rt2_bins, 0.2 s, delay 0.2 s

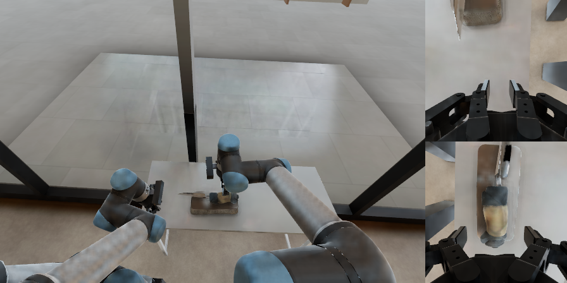R 411 -43 201, 0 1 -100, 99 13 1, 76. L 334 246 135, 16 -21 -96, -99 -4 -15, 28. Camera -68 2 1003, 68 2 -73, 5 -100 3

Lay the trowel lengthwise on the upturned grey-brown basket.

1 128 128 128 128 128 128 26 128 128 128 128 128 128 171
